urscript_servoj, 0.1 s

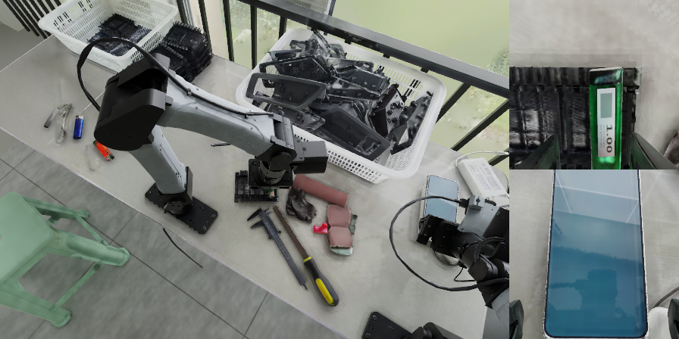R joints 5 60 25 -16 -5 -6, 270 -271 60, 61 14 -78, 22 -98 -1, 95. L joints -54 87 51 -56 -12 -87, 164 144 43, 14 15 -98, 55 -83 -5, 46. Camera -114 2 695, 39 26 -88, 54 -84 -1
servoj([0.0874, 1.0429, 0.4296, -0.2860, -0.0900, -0.0967]) # right
rq_move(8) # right
servoj([-0.9426, 1.5156, 0.8888, -0.9801, -0.2090, -1.5201]) # left
rq_move(135) # left

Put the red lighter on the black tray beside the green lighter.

servoj([0.0785, 0.9851, 0.5810, -0.5111, -0.0868, -0.0996]) # right
rq_move(7) # right
servoj([-0.8568, 1.4145, 0.9727, -1.1274, -0.2065, -1.4967]) # left
